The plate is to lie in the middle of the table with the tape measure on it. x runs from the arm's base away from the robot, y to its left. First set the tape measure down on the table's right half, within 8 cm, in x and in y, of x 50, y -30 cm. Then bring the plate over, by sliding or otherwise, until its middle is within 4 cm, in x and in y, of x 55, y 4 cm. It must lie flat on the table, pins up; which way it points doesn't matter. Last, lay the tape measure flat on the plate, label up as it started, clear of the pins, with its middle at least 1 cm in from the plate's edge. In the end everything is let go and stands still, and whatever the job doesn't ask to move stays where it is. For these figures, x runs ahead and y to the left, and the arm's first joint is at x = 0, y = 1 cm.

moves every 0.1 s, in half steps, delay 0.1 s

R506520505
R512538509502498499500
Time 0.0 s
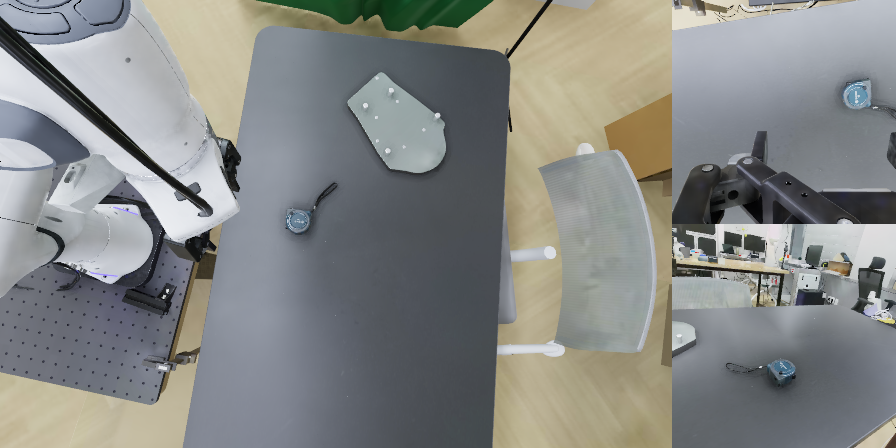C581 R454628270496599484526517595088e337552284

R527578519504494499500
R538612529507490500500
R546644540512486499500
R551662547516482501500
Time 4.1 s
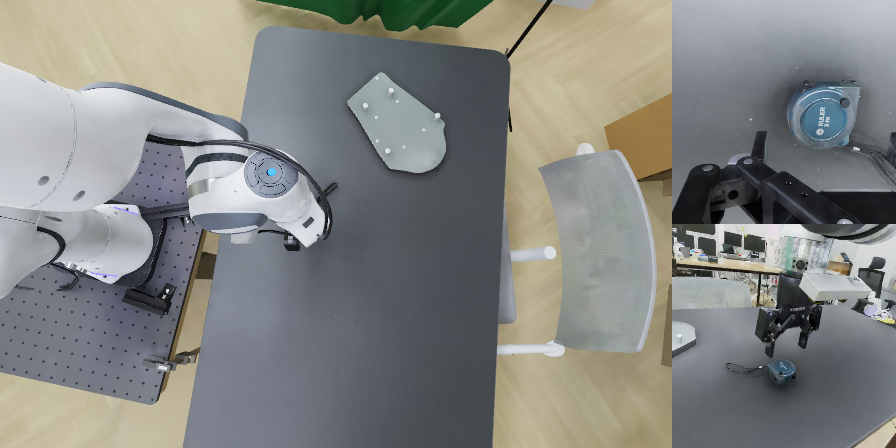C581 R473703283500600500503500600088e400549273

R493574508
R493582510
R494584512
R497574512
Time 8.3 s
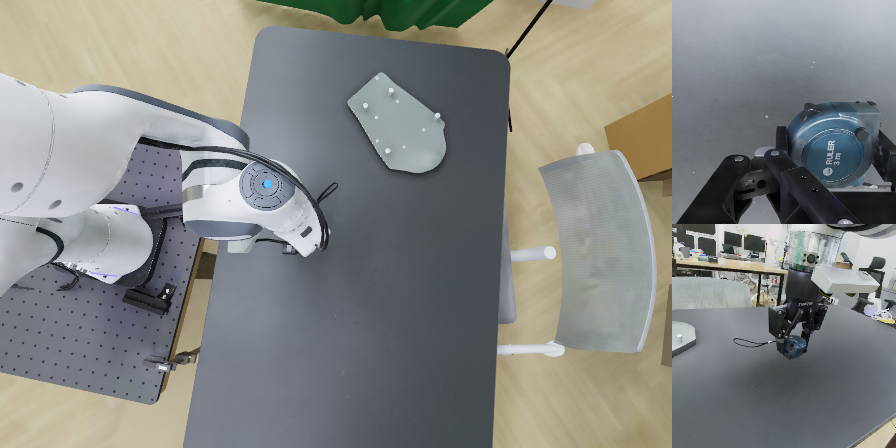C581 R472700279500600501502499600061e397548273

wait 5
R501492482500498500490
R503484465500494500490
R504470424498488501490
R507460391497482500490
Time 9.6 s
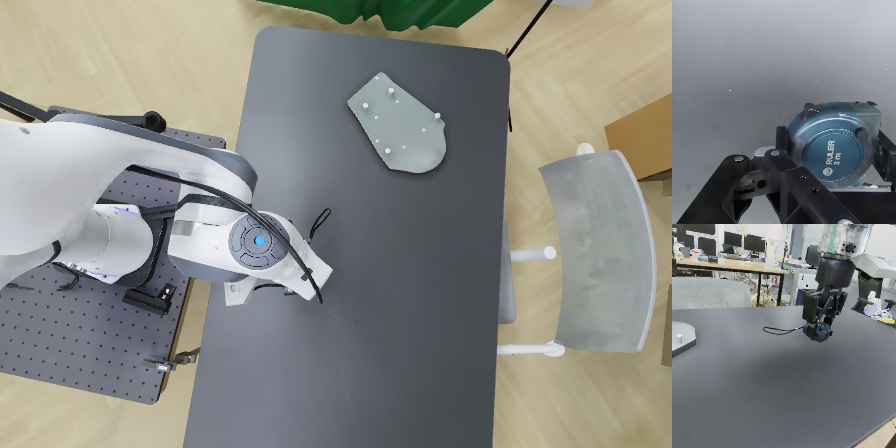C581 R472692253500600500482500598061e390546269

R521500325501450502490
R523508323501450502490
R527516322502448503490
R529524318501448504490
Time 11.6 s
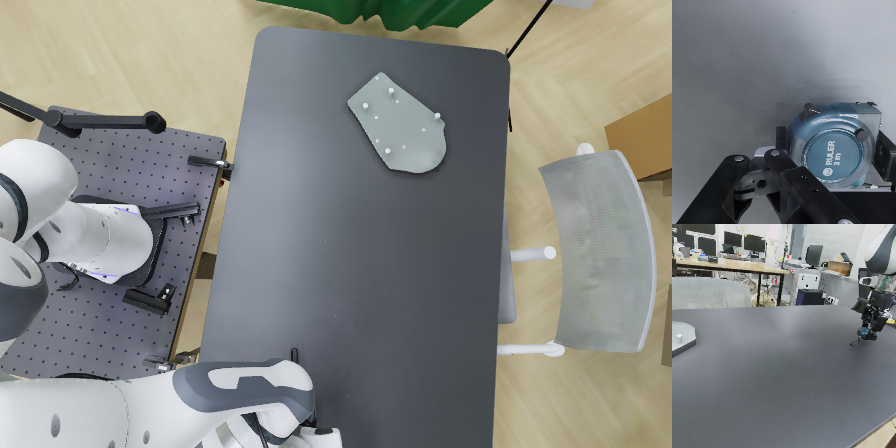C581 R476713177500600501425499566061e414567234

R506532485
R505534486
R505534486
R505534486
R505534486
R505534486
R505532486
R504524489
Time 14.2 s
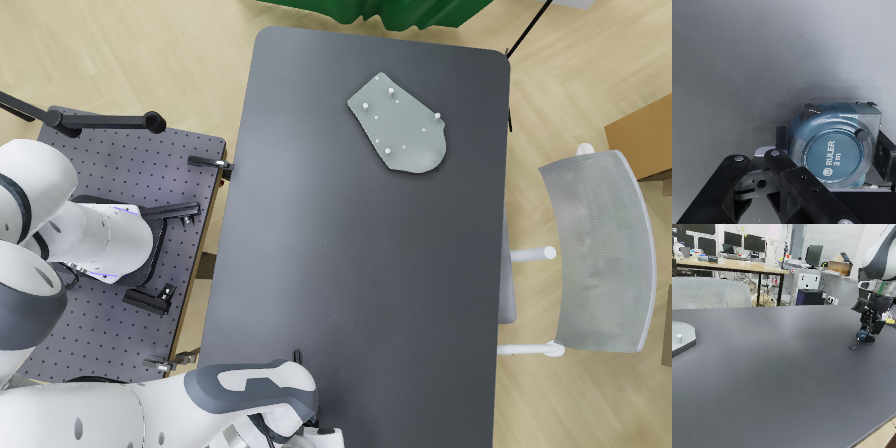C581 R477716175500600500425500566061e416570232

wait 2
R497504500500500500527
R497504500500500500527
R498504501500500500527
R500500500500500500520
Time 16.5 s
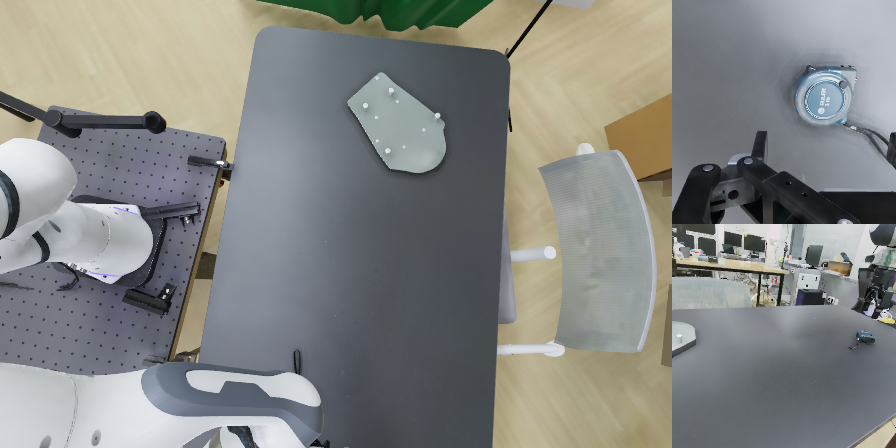C581 R482693179501600501424500565087e408559241

R547464701
R548476700506502498500
R551478693505504496500
R553476687505504494500
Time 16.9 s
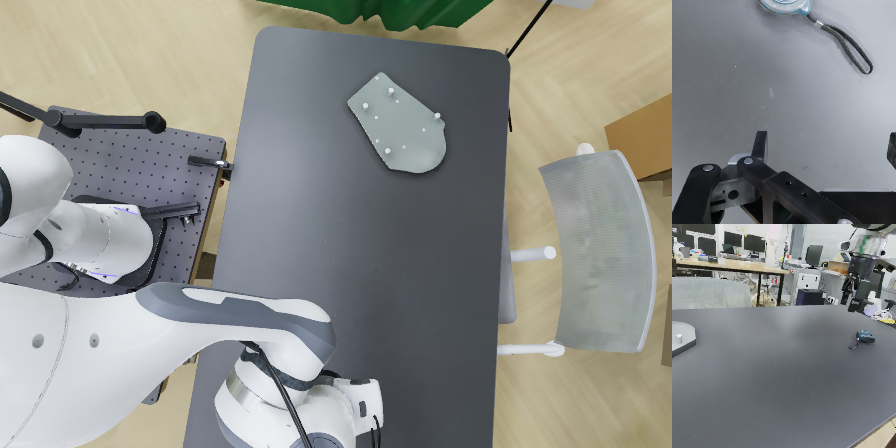C581 R493690210500600503423498563087e407555252

R553474684505506491500
R554472685507506490500
R556470687507506490500
R556470687510506490500
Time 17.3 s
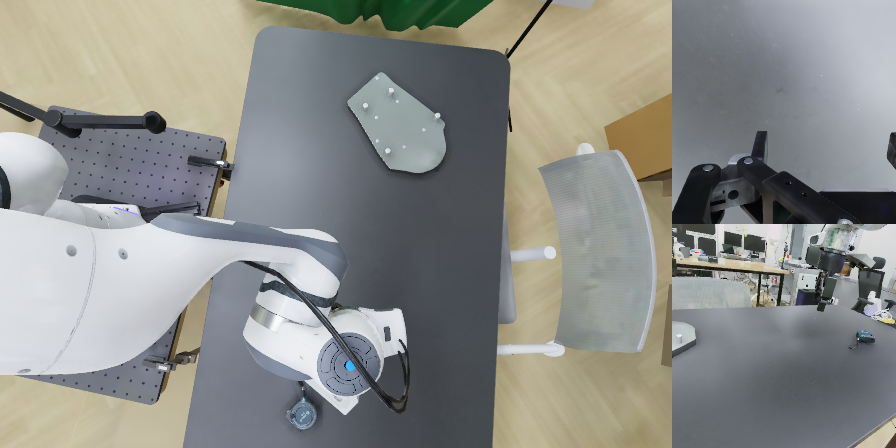C581 R502690234503600505422499563087e409555257

R556470687510506490500
R558474687511506491500
R564476685511508491500
R572480685511508491500
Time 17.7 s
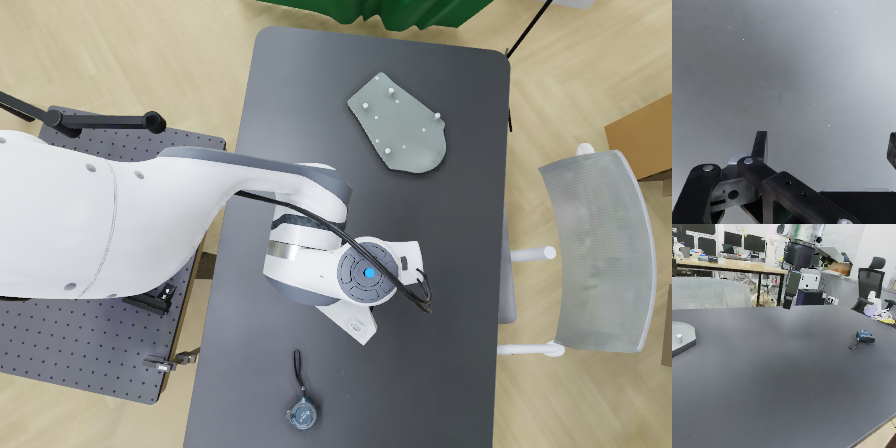C581 R511689261507599508422500562087e411555263

R577484685513506490500
R579488684512506493500
R580488683512504493500
R582488682511504494500
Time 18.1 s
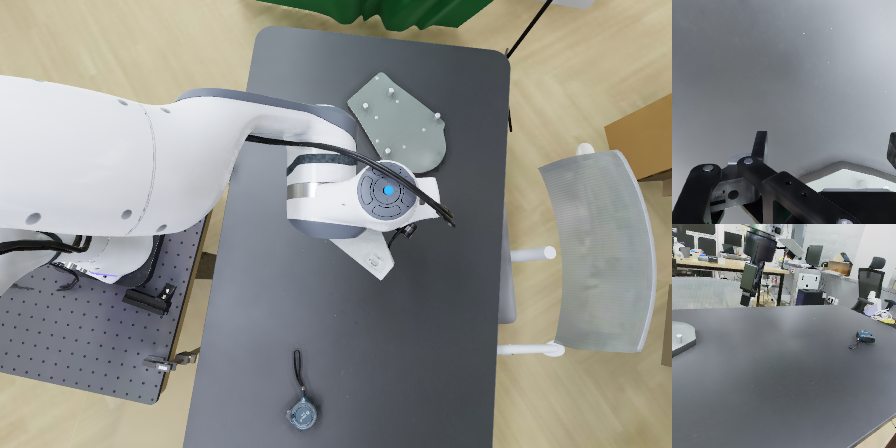C581 R520688288510599513422500563087e417558269

R584488681510504493500
R585486682508504494500
R585486682508504494500
R586486684508504494500
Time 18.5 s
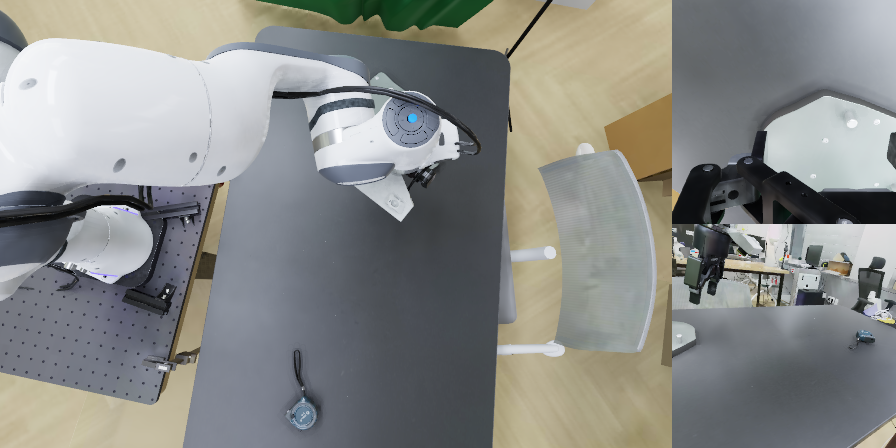C581 R531688315513598517422500563087e425565275

R585486682506504495500
R584484681505504496500
R584484678503504498500
R583492671
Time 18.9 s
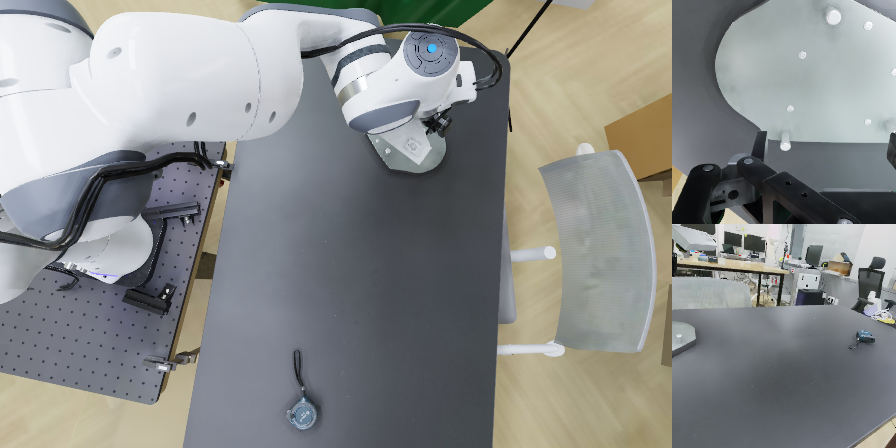C581 R541689343516596521422500562087e433575285

R583502661
R570530623
R560556588502506499500
R544558547502506499500
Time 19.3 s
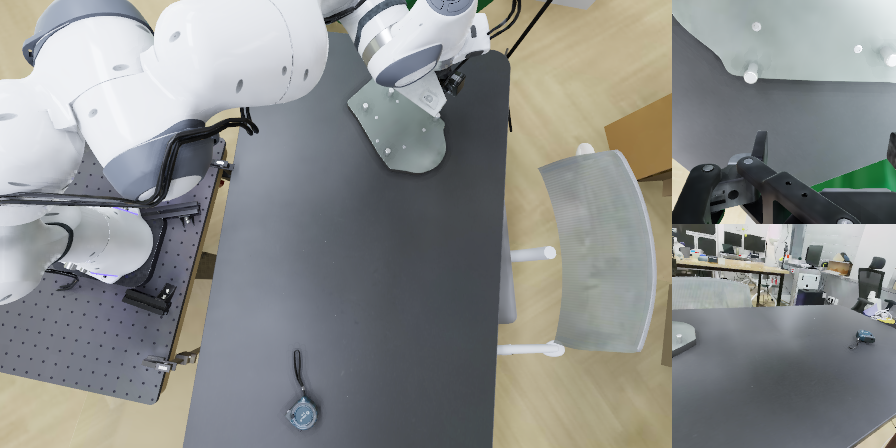C581 R549694368517596521421500562087e440592297

R533548520503506500500
R525514506503508500500
R521484504502506499500
R516464505502506499500
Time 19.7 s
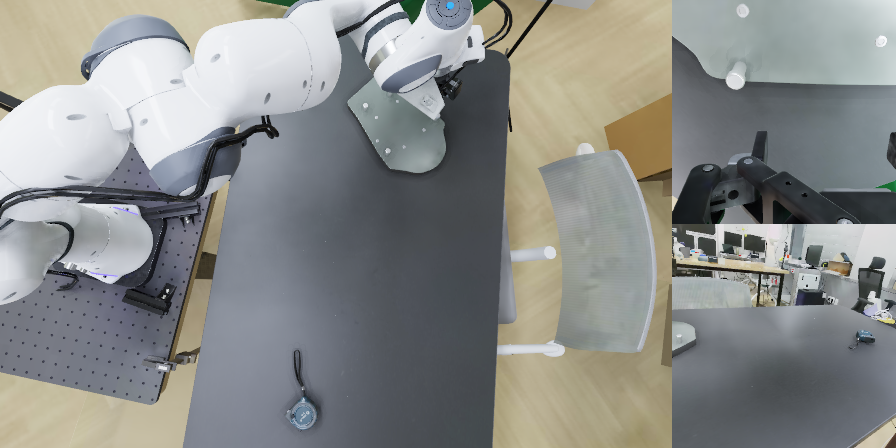C581 R552705369516597521422499562087e444603300

R512460506
R508462507
R505466506
R504468505
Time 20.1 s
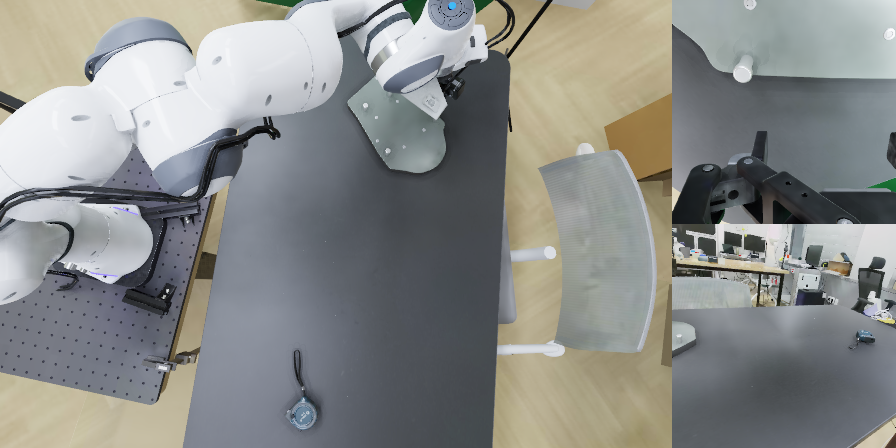C581 R553704369517596521422500563087e444604300

R504470505
R504470505
R504470505
R504470505
R504470505
R504470505
R501472504
R498480504
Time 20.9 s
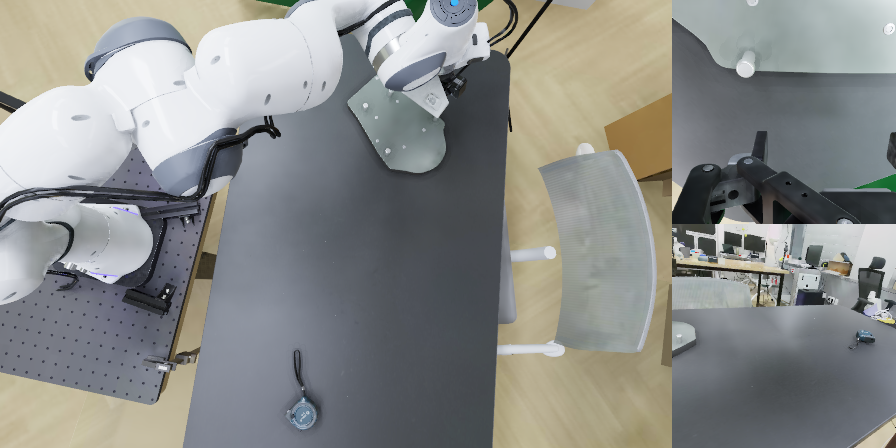C581 R554703369517596521423500564087e444604300

R495486504
R493492500
R493494500
R493494500
R493494500
R493494500
R493494500
R493494500
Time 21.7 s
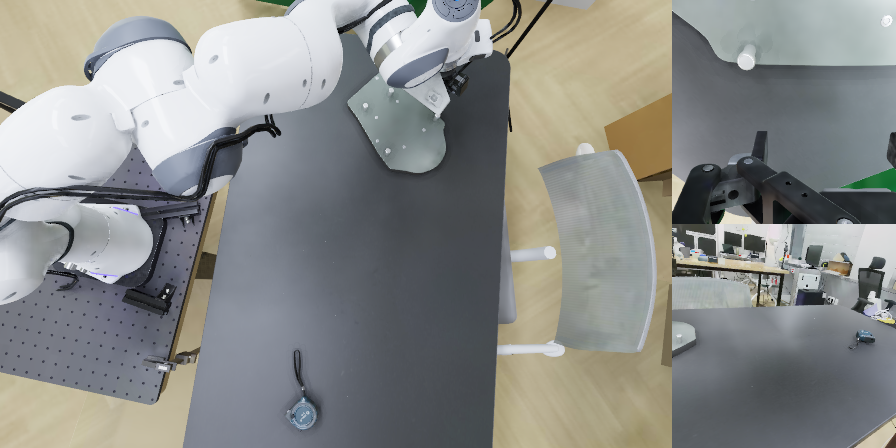C581 R554701370517596521423500564087e444604300

R494494499
R495494496
R496496495
R496498495
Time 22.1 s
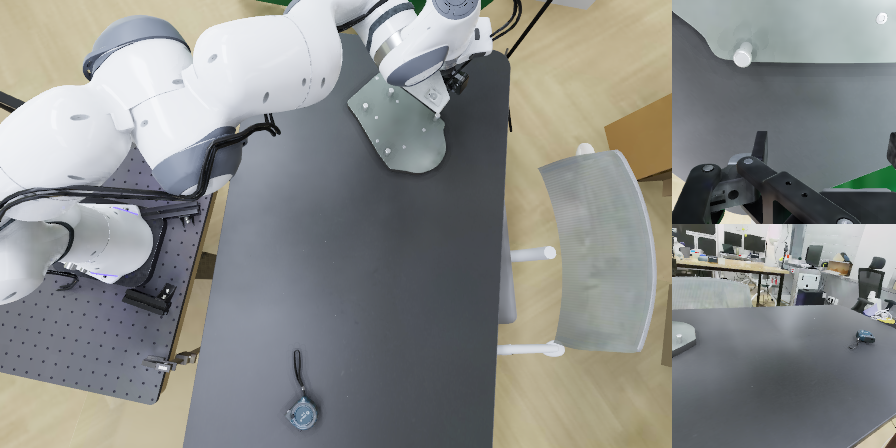C581 R554701371517596521423500564087e444603300

R496500495
R496500495
R496500495
R496500495
R496500495
R496500495
R498500497
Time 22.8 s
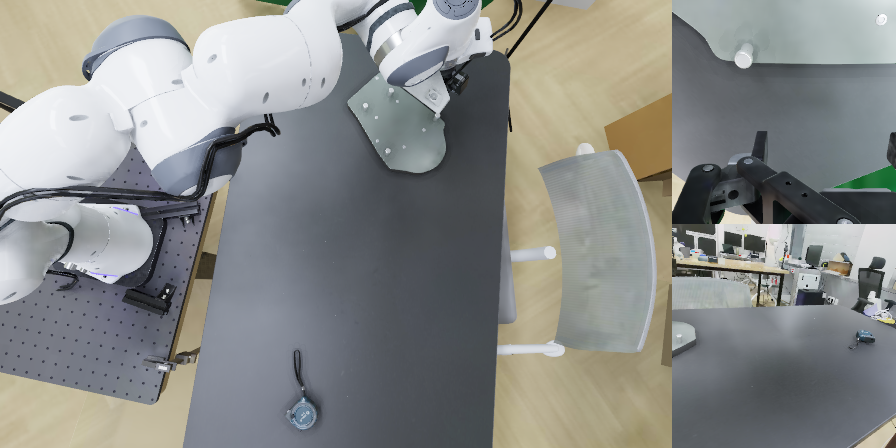C581 R554700370517596521423499564087e444603300

hold
hold
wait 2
R497516502
R494530505
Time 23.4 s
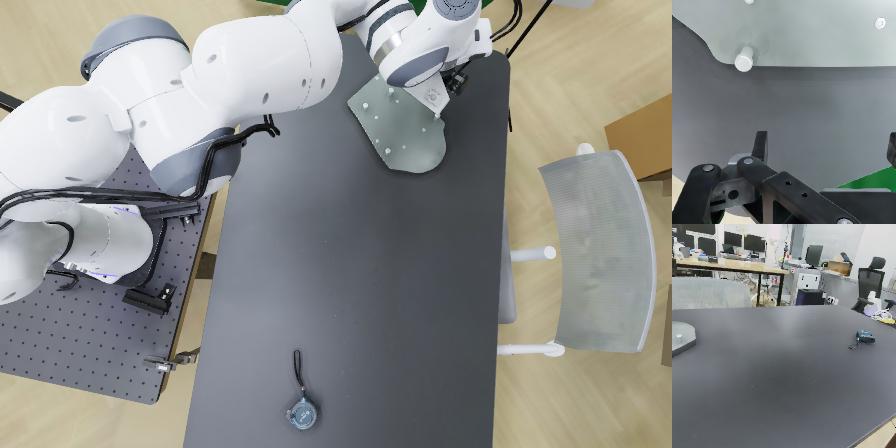C581 R553701370517596521423499564087e444602300

R490554507500498497500
R491572512
R498586514
R505592514
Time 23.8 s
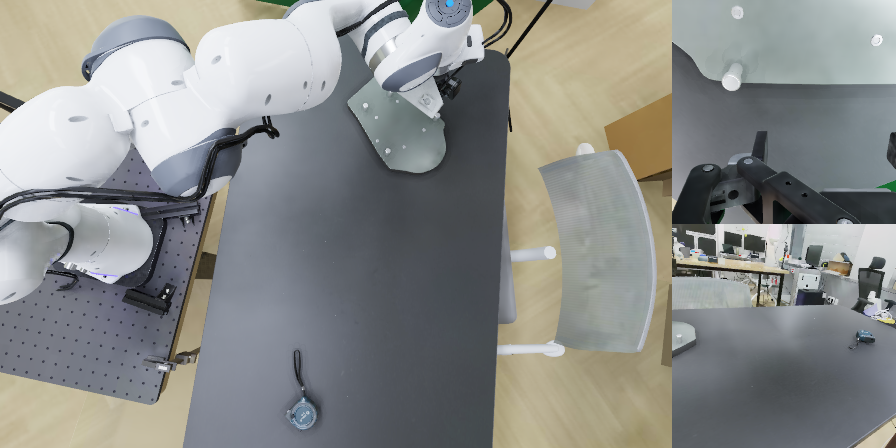C581 R551706370515597520423499564087e444603300

R506576508
R506560501
R505532494
R499514486
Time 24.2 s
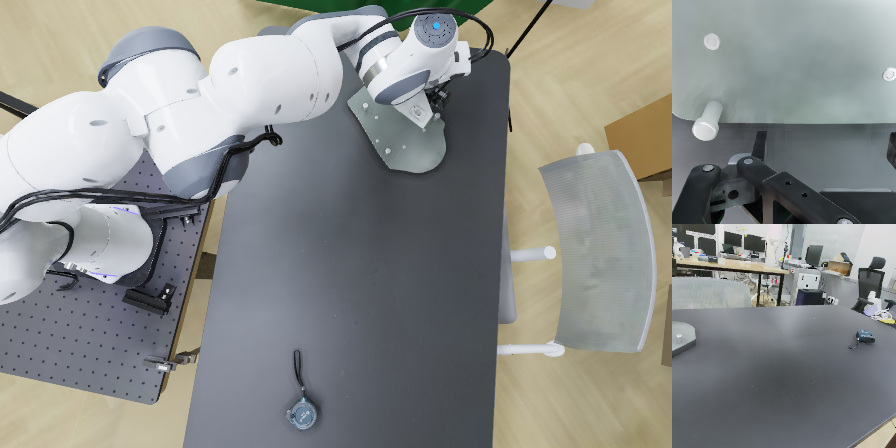C581 R549717370515597521423498563087e445608300

R488504474502496496500
R478500464500492497500
R456500446499486498500
R438502429497480500500
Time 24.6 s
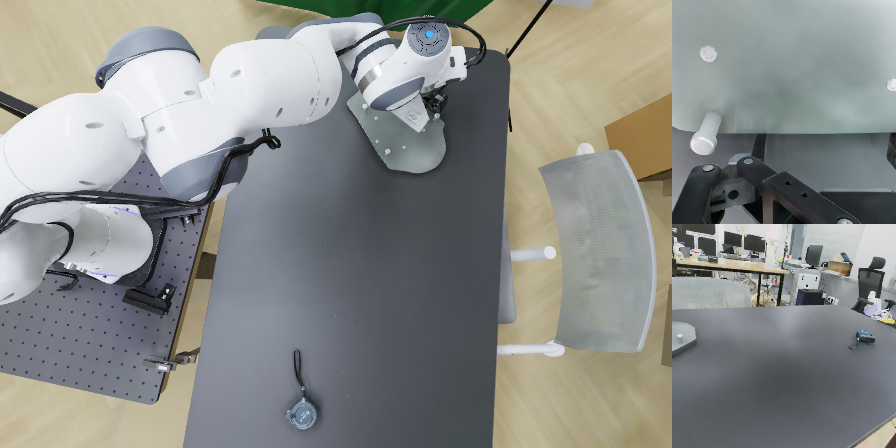C581 R548718369517596523423499563087e445605298

R426504413497476500500
R417506402496474501500
R414508395494474502500
R414508392494476502500
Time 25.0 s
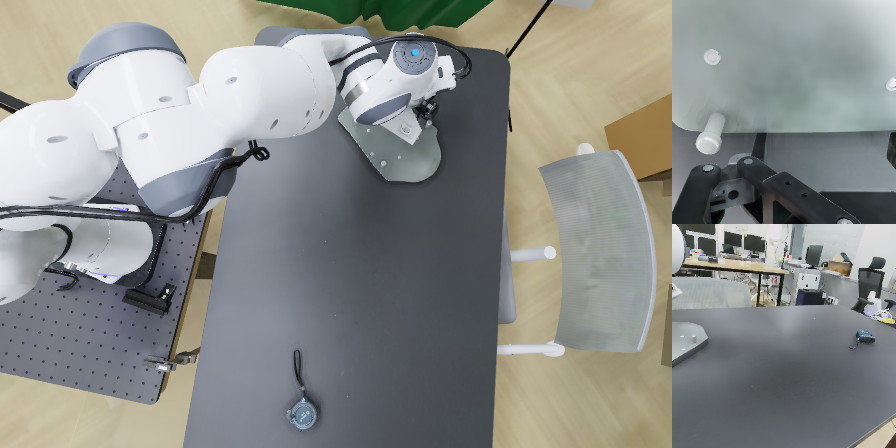C581 R540717361516596525417499556087e444596292

R419510391494476502500
R421510391496476501500
R425512389497476502500
R426514388497476502500
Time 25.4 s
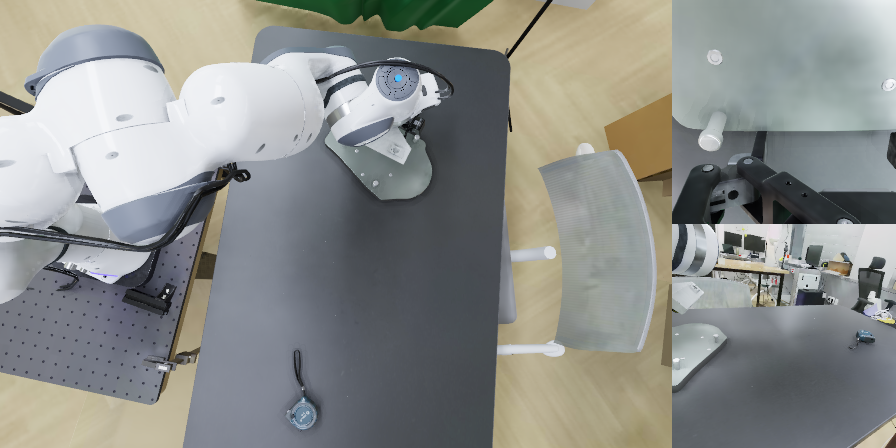C581 R530716350513596526411500546088e442587283

R432516388498478501500
R435516393498478501500
R440516400498480501500
R443516400500480500500
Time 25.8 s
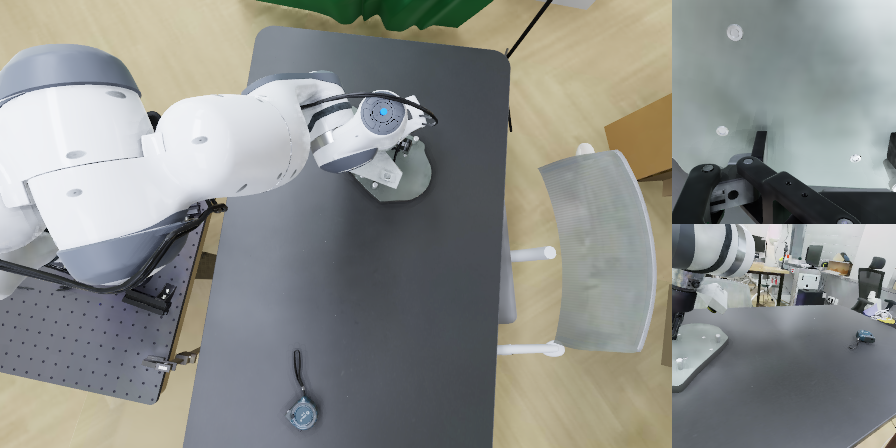C581 R520716334509596526406500534088e438580272

R447516399500480500500
R451516397500480500500
R500500500500500500500
R500500500500500500500
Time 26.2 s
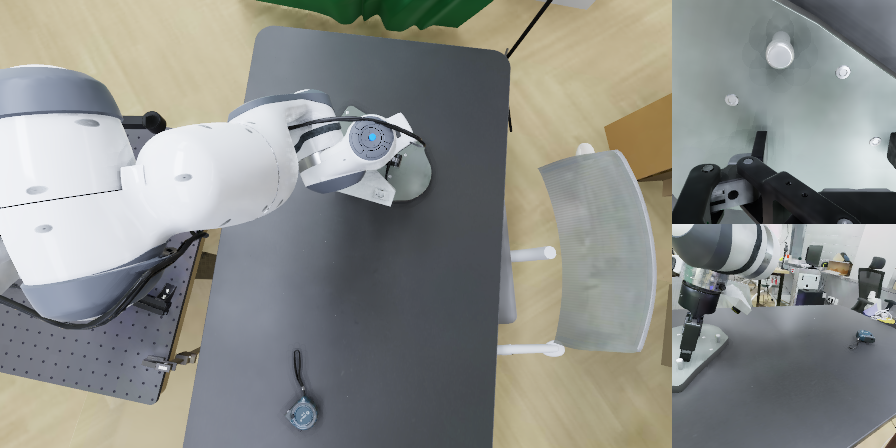C581 R515716326508596527404500528088e436577266

R508500514
R510500513
R514500505
R516500498
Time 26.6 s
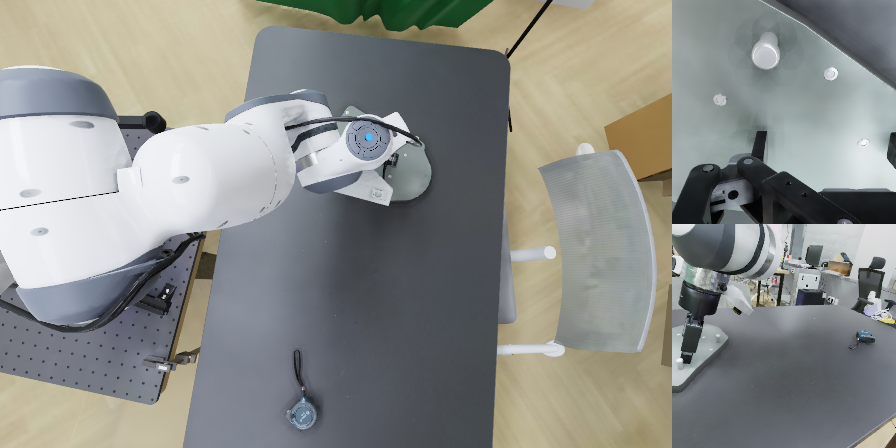C581 R514716327507596527404500527088e436576266

R518500494
R518500494
R518480494
R518460494
R518424494497506500500
R516392495496508501500
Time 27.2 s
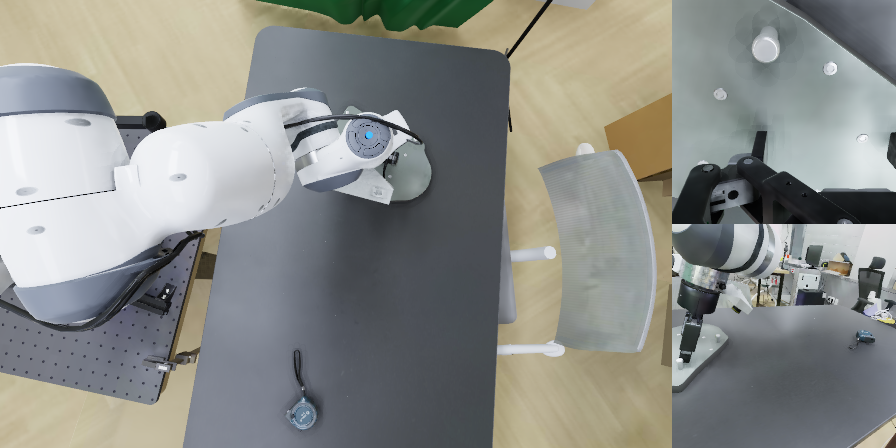C581 R514714328507596527404500526088e435575266

R526382510490512503500
R535386529484518505500
R557418567478522507500
R582450603473526508500
